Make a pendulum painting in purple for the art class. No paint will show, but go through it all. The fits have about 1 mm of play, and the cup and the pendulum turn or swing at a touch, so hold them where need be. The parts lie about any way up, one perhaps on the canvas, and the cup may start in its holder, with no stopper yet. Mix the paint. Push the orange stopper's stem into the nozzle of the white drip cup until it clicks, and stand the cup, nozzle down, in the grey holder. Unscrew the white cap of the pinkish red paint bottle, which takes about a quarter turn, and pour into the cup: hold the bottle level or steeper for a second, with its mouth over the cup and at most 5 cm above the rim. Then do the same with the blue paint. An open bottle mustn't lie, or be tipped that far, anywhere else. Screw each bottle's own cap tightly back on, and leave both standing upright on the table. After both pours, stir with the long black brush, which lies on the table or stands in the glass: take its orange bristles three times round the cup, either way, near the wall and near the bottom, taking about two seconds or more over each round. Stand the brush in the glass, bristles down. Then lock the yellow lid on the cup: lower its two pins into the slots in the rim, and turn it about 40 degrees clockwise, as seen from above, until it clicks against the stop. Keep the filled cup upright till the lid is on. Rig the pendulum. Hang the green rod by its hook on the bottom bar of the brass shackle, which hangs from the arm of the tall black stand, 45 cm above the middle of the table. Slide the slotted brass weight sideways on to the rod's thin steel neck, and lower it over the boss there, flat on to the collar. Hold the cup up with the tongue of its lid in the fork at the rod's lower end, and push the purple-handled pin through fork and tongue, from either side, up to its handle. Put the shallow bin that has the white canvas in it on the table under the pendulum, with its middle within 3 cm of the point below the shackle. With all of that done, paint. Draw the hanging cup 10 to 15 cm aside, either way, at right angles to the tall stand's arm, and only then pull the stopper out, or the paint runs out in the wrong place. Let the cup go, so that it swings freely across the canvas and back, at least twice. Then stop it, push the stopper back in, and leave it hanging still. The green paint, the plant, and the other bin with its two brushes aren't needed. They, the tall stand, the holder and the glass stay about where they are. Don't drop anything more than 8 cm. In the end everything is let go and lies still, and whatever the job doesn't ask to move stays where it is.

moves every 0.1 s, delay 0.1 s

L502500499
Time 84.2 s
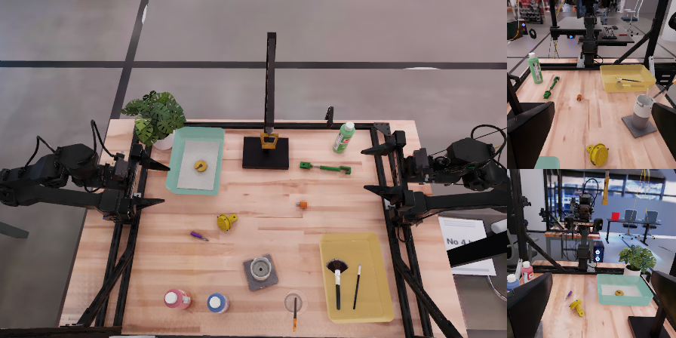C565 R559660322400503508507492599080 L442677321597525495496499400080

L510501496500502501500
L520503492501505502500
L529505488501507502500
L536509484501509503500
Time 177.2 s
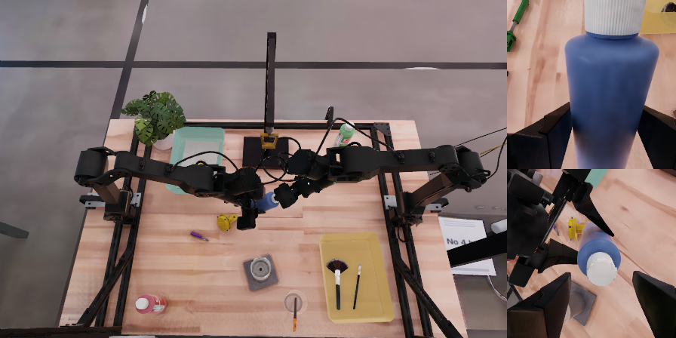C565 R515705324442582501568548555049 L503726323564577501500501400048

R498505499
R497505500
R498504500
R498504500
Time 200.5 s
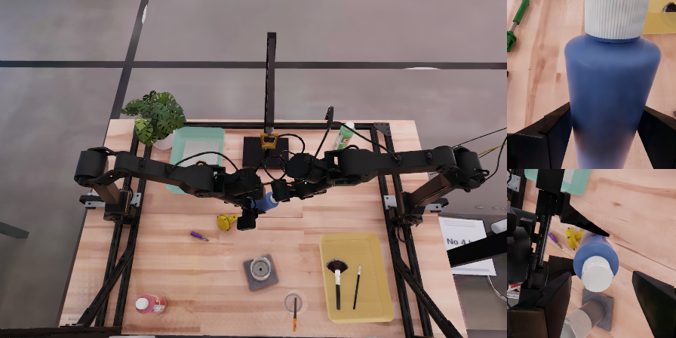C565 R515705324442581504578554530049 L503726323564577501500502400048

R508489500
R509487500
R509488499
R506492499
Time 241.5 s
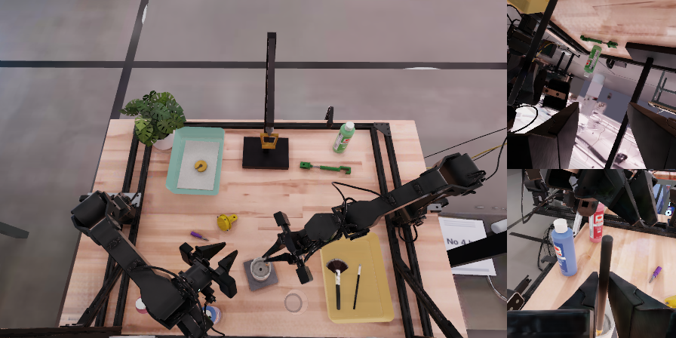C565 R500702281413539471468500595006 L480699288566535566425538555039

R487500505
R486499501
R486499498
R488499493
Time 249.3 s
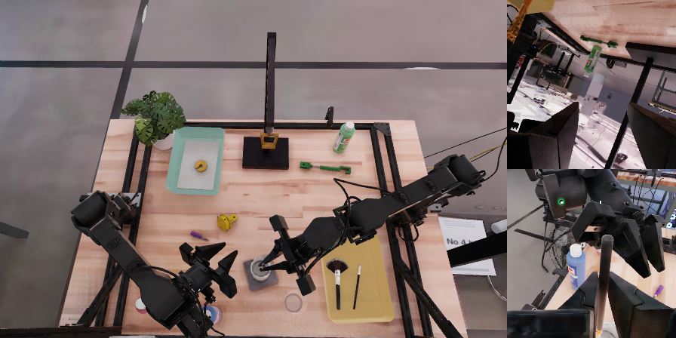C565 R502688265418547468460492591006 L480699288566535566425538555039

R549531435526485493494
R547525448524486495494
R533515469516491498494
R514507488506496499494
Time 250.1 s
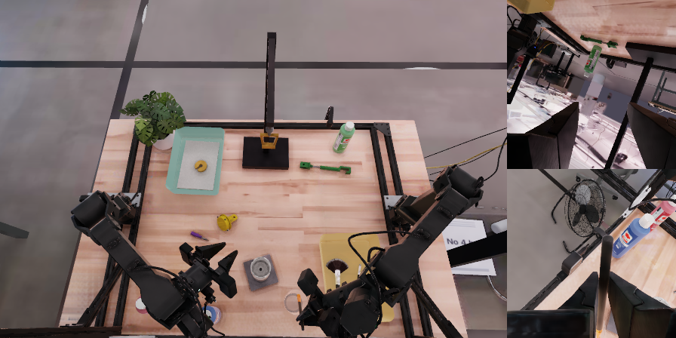C565 R520698243428563470442469575006 L480699288566535566425538555039

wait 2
R499505500
R498509498
R499515498
R499516498
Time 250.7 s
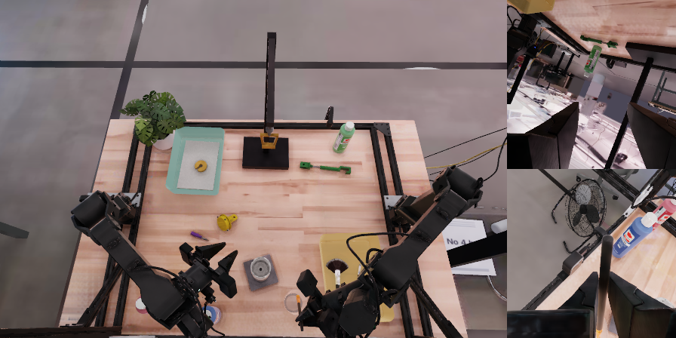C565 R520701243428563470442469575006 L480699288566535566425538555039

R499516499
R499516499
R500513499
R500512499
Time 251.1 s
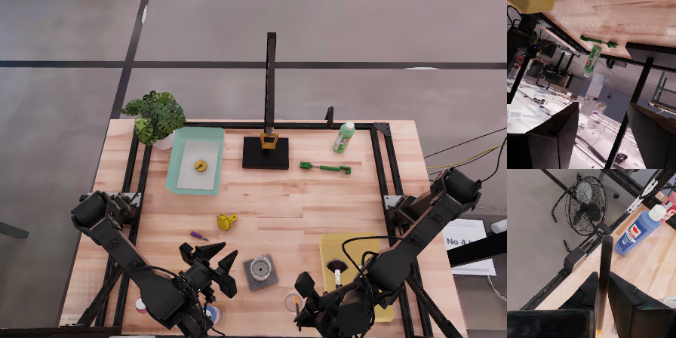C565 R519707243428563470442469575006 L480699288566535566425538555039

R500514499
R499516500
R500510500
R500510500
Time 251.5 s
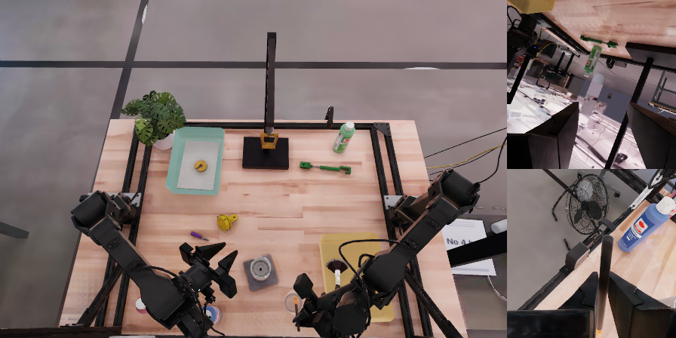C565 R519712242428563470442469575006 L480699288566535566425538555039

R500513500
R500516500
R501517501
R500516500
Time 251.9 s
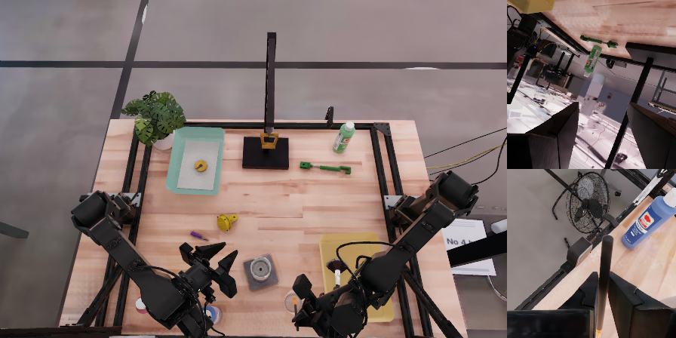C565 R519718242428563470442469575006 L480699288566535566425538555039

R500516500
R500513500
R500507500501500500538
R500504500501500500538
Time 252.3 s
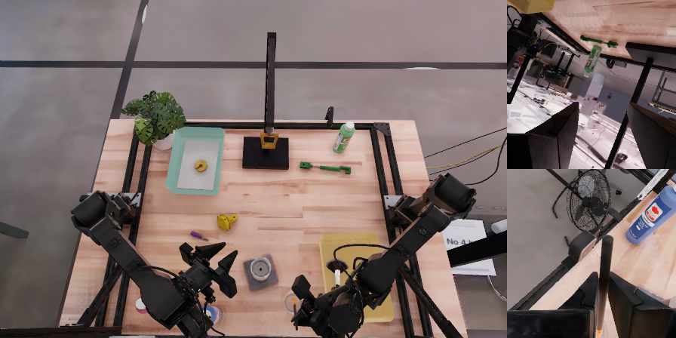C565 R519722242428563470442469575013 L480699288566535566425538555039

R500501501500500500530
R501500500500500500510
hold
hold
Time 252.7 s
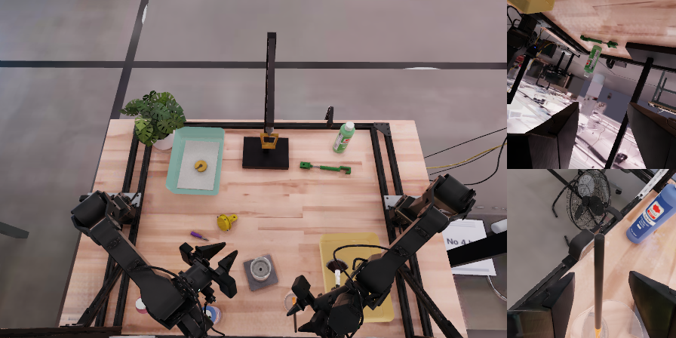C565 R519722242428563471442468575043 L480699288566535566425538555039

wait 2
R504496502
R509493505
R511492506
R510493505
R510493505
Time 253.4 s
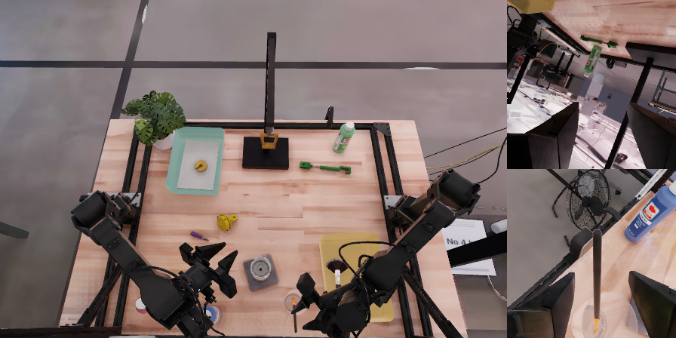C565 R523719244428563471442468575043 L480699288566535566425538555039

R511493505
R511493505
R510493505
R506497503
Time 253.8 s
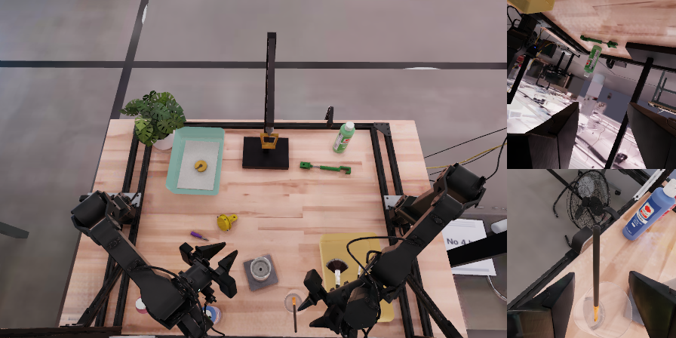C565 R527715246428563471442468575043 L480699288566535566425538555039

R502500501
hold
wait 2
R499501501499502500500
R494500505497506500500
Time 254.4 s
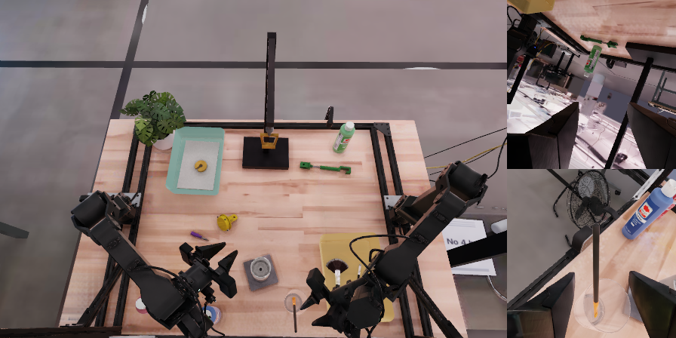C565 R527715246427562471443469576043 L480699288566535566425538555039

R487500512494513500500
R481500518491519500500
R477499523488524502500
R475498527486527503500
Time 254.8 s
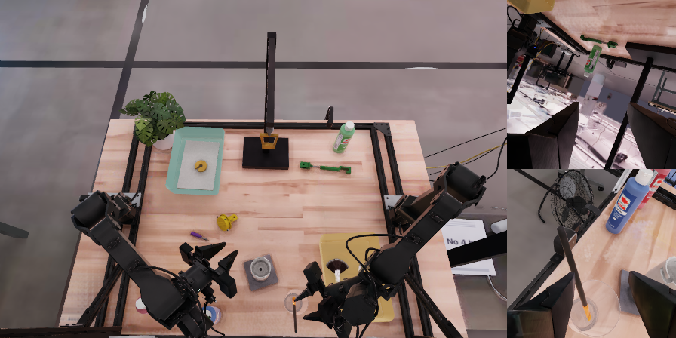C565 R520715254420558485468479592043 L480699288566535566425538555039

R474499532484529504500
R474498536482531505500
R476498537481531507500
R479498537481531509500
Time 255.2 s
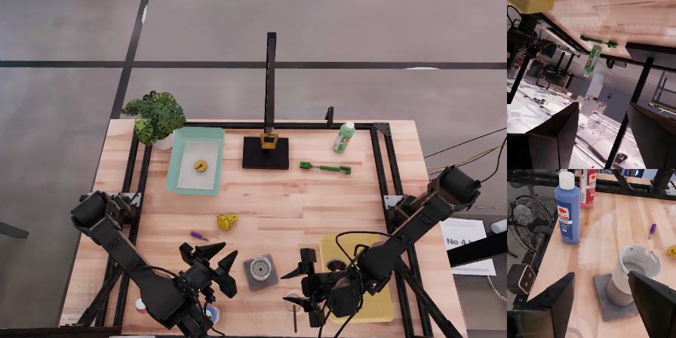C565 R511714267414550506506498600043 L480699288566535566425538555039

R482497536482529510500
R485497535483526510500
R488497531485523510500
R492498525488519509500
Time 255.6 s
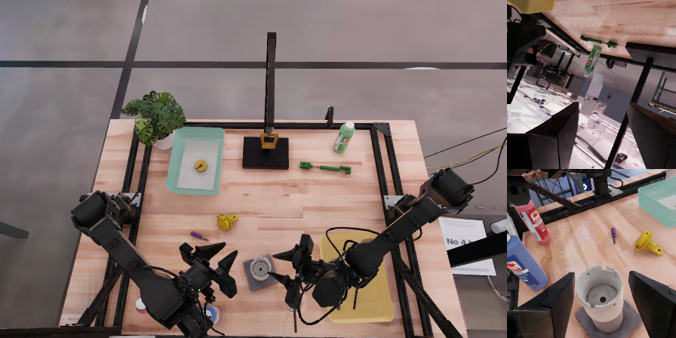C565 R505713281413541528540523589043 L480699288566535566425538555039

R494498519491514507500
R496498511494508505500
R499499505498503502500
R500500501
